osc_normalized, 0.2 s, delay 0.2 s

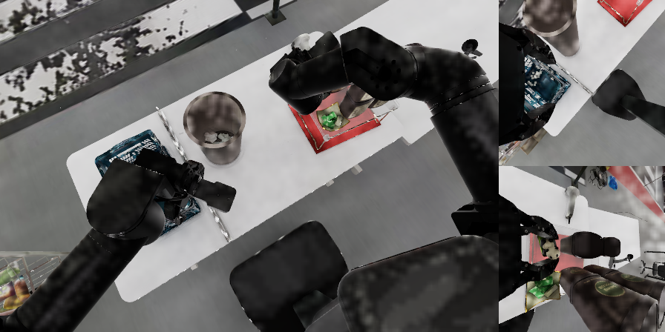R 519 -376 190, -7 -64 -77, -99 10 1, 47. L 399 164 276, 0 1 -100, -61 79 1, 96. Camera 208 104 956, 25 -16 -95, -54 -84 0

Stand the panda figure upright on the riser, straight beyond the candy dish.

[-0.001, 0.002, -0.001, -0.003, 0.005, 0.004, 0.95, 0.000, 0.000, 0.000, 0.000, 0.000, 0.000, -1.00]
